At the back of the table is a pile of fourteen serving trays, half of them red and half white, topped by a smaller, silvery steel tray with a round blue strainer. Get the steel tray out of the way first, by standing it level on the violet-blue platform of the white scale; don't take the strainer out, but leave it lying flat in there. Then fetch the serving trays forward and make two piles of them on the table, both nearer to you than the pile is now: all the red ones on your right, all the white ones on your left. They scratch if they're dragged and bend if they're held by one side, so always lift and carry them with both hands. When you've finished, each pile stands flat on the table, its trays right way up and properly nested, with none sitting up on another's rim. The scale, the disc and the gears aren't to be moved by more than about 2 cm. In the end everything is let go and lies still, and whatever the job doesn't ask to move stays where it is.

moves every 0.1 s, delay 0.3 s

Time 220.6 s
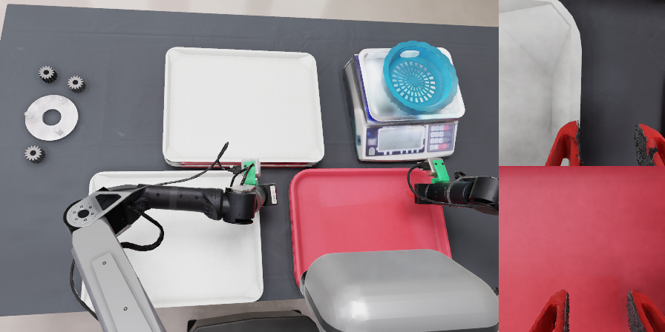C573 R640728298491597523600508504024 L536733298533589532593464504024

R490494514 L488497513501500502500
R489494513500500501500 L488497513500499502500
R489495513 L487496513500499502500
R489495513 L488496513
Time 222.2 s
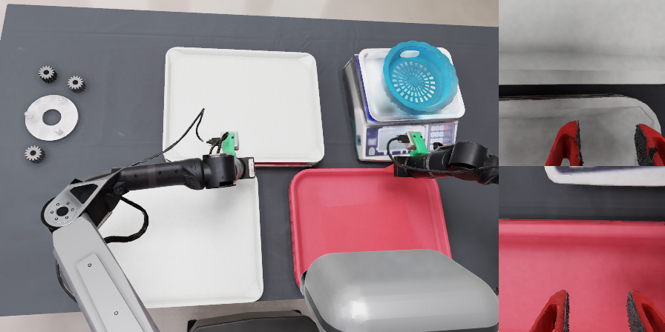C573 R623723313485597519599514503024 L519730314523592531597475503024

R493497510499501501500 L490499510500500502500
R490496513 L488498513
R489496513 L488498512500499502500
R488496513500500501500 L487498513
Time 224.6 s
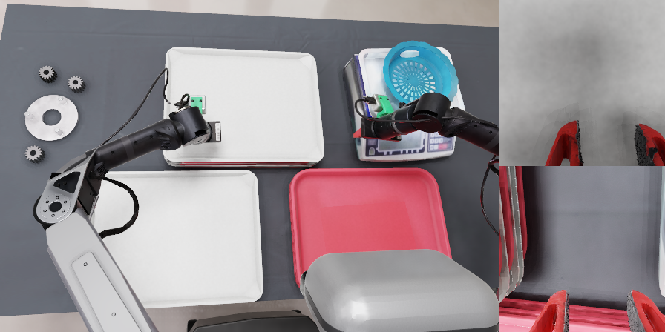C573 R602722336479597513598521502024 L496731336509595529599489503024

R489502513500500501500 L491497513500500502500
R489503512 L491497512
R489503512500499501500 L492497512500500502500
R489503512499499501500 L491498512
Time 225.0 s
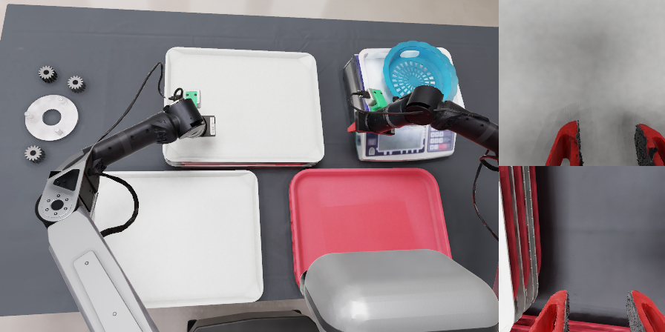C573 R598722340478597513597522502024 L492731339507596528600491503024

R489504512 L491498512
R488504512499500501500 L490498512500500501500
R491503507 L494498508
R492503507 L496497508
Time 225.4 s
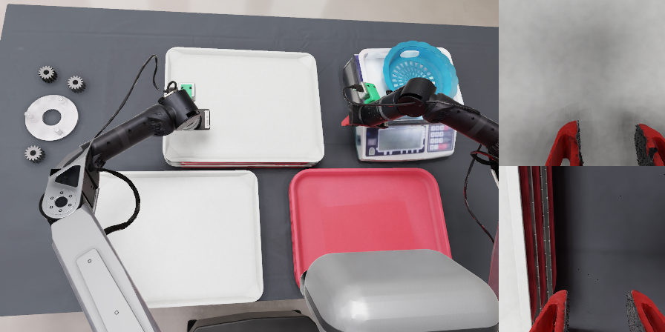C573 R595723345476596512597523502024 L488731343505596528600494503024

R492503509 L494498510501501501500
R490504512500500501500 L491497513
R488504512 L491497513500500501500
R488505511 L491497512
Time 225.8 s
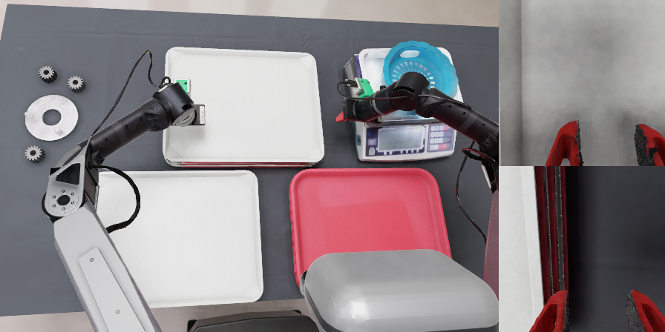C573 R592724347476596512597524502024 L485731346504596527600495503024

R488504511499500501500 L492497513501500501500
R488504511 L492498512501500501500
R489504512 L492498512500500501500
R491503507 L496498508
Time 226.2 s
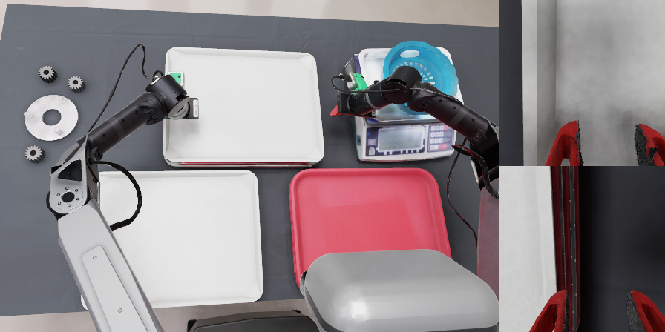C573 R588726352474596511597526502024 L480731350502596527600497503024

R491503507499500501500 L496497509
R492503509 L495498509501500501500
R493503510 L493498511
R491503508 L494498510
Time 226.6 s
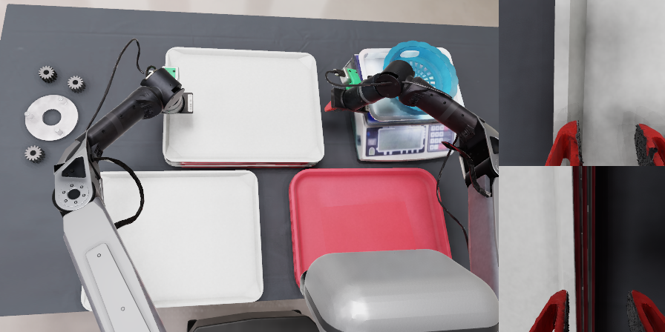C573 R585727356474596510596526502024 L477731353501596527600498503024

R491503507 L495498509
R492503507 L496497508
R493503506 L497497508500501500500
R493502506500499501500 L497497507
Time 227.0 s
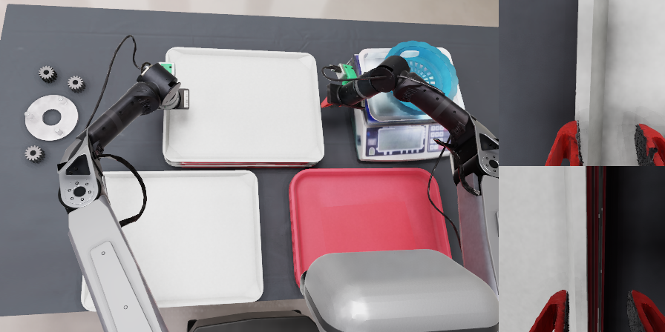C573 R583728359473596510596527501024 L474731356499596527600500503024

R494502505 L498498507
R496502503 L499498505
R497503502 L500499504
R498504502 L501500503
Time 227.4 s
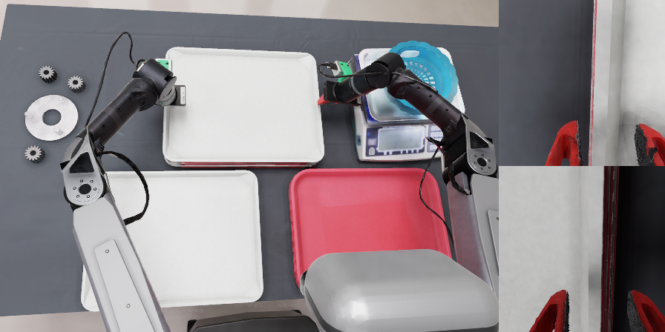C573 R581729362472596510596527502024 L472732358499596527600500502024

R499505502 L501502503
R498504501 L500502502
R498504501 L500502502500500500500
R499503501 L500503501
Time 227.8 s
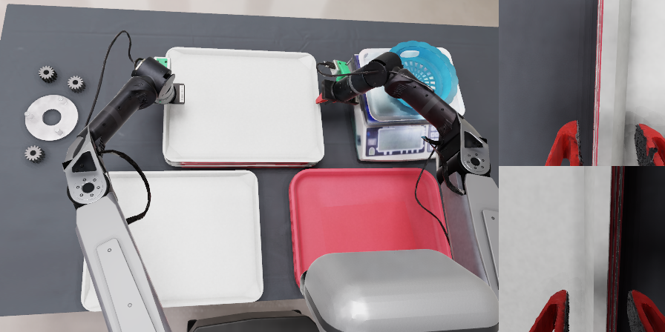C573 R581731363472596510596527502024 L471732360499596527600500503024

R499503501 L501502501
R499503500 L501502501
R499503500 L501502501
R500503500 L502503500
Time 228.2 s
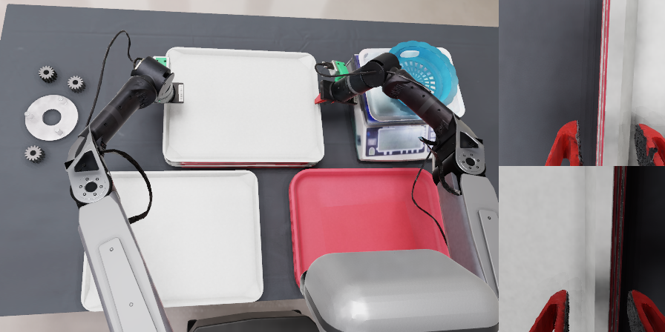C573 R580732363472596510596527502024 L471732360499596527600500503024

R501503500 L502503500
R500503500 L501503500
R501503500 L501502500
R500503500 L500502501
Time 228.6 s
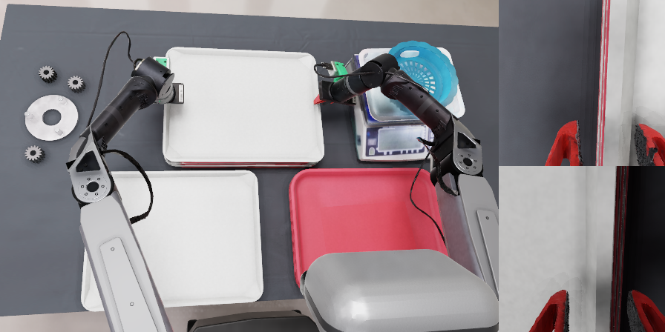C573 R580733363472596510596528502024 L471733360499596527600500503024

R500503500 L501502501
R500503500 L501502501
R500503500 L501503500
R500502501 L500503500
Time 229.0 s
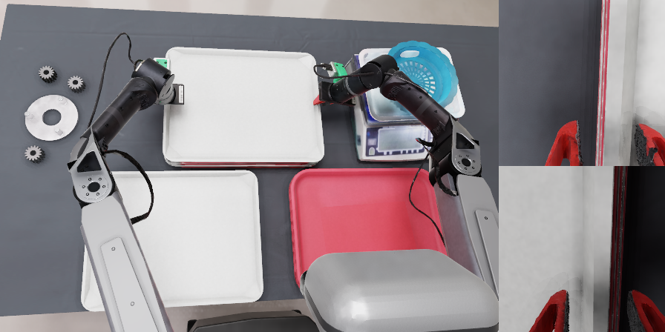C573 R580734363472596510596528502024 L471734360499596527600500503024

hold
hold
hold
hold
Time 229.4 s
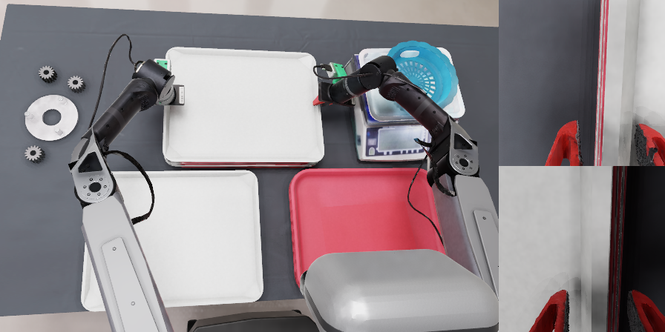C573 R580735363472596510596527502024 L471735360499596527600500503024

hold
R501500500500500500475 L500499501500500501476
R501500500500500500476 L500500501500500501475
R501500500500500500488 L500500501500500500488
R501500500500500500493 L500500500501500500490
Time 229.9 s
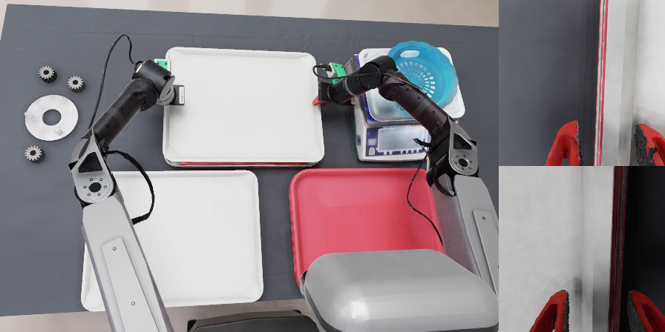C573 R580735363472596510596527502018 L471735360499596527600500503018

R501500500500500500493 L499500500500500500490
R501500499500500500493 L499500500500500501490
R500498499 L500497500
R499495499 L500495500
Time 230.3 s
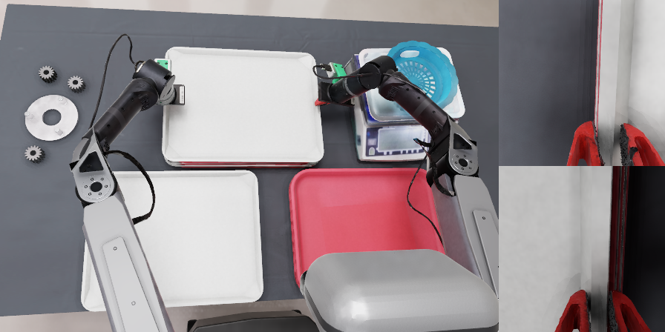C573 R580735363472596510596528502008 L471735360499596527600500503010

R499491500 L499491500
R499487501 L499487500
R500481501 L499482502
R500478503 L499478503
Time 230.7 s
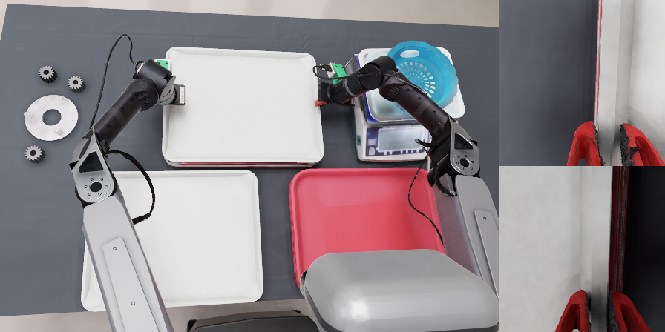C573 R580735363472596510596528502008 L471735360499596527600500503010

R500483503 L500484503
R501489503 L500490502
R500494501 L500495501
R500495501 L500496501
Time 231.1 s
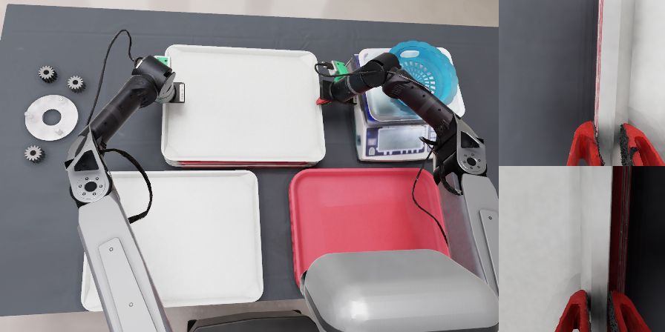C573 R579731363472595510596528502008 L471731360499596527600501503010

R499495501 L500496501
R499494501 L501496502
R499495501 L500496502
R500497501 L500497501
hold
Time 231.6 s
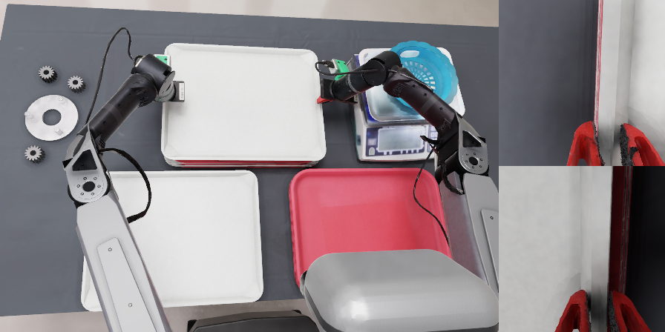C573 R579729363472596510596528502008 L471730360499596527600500503010

hold
hold
hold
R497500495 L497500495
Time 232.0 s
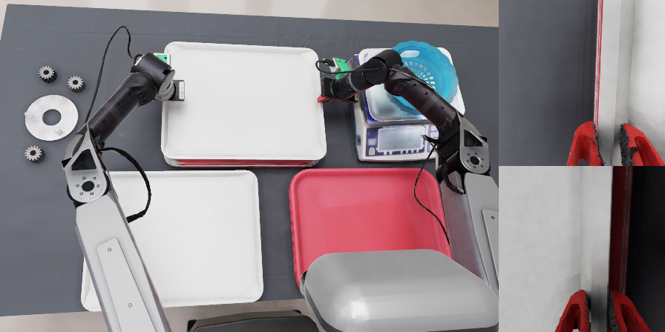C573 R579729363472595510596528502008 L471729360499596527600500503010

R494500489 L495500490
R494500487 L492500487
R494501487 L491501486
R494502487 L491502486
R494502486 L490502486
R494503486 L490502486
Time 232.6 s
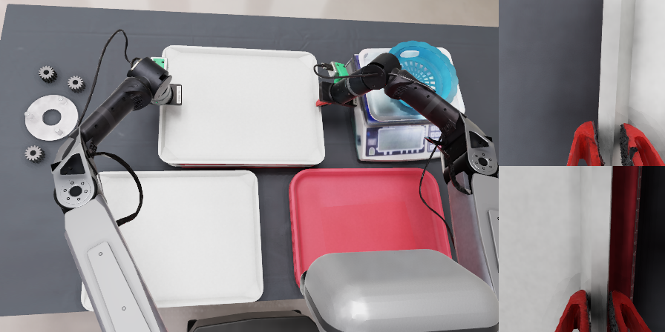C573 R578728359472596510596528502008 L470728356499596527600500503010

R494503486 L490502486
R496503491 L493502491
R496503491 L493502490
R495503489 L493502488
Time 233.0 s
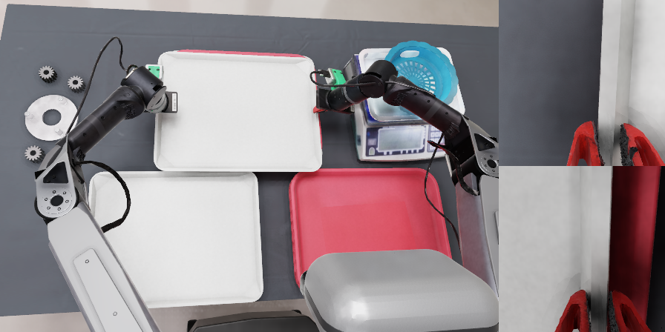C573 R575728353473596510596527502008 L467728350499596527600500503010

R493503486 L491502485
R493503486 L491502485
R494503486 L491502485
R494503486 L491502485
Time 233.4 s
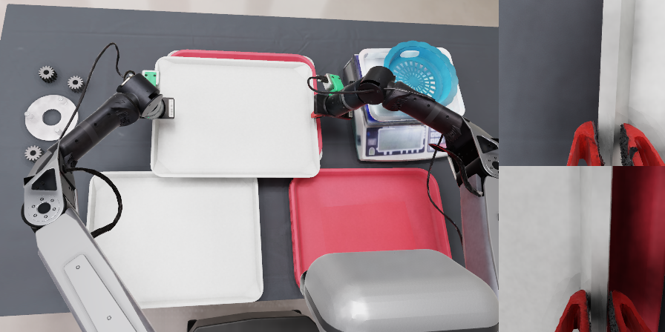C573 R573728349472596510596528502008 L465728346499596527600500503010

R493503486 L491502485
R493503486 L492502485
R496503491 L494503490
R496503491 L494503489
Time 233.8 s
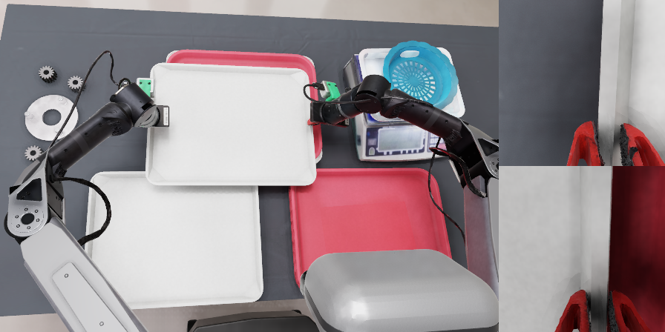C573 R570728344472596510596528502008 L462728341499596527600501503010

R495502489 L493502487
R493502486 L492502485
R493503486 L492503485
R493503486 L492503485
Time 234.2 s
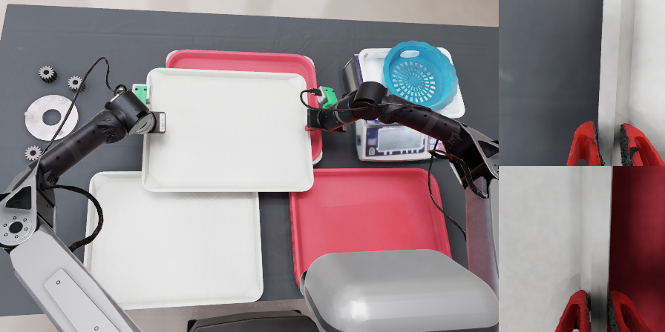C573 R569728340472596510596528502008 L461728338499596528600501503010

R493503486 L492503484
R493503486 L492502484
R493502486 L491502484
R496502491 L494502489
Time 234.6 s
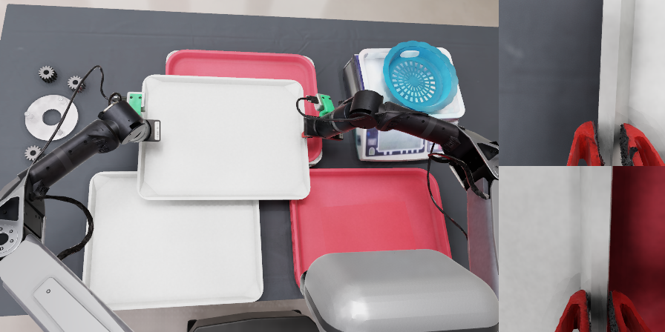C573 R566728335472596510596528502008 L458728332499596528600501503010

R496503491 L494503489
R494503489 L493502487
R493503486 L492503484
R493502487 L492503484
